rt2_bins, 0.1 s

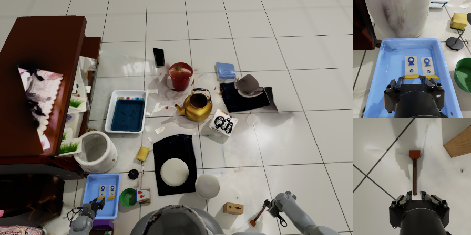R 194 -576 45, 0 0 -100, 73 68 0, 24. L 296 493 42, 57 0 -82, 0 -100 0, 43. Camera 66 -1 1542, 48 -2 -88, -4 -100 0

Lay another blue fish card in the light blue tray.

0 128 128 128 128 128 128 191 128 128 126 128 128 128 165
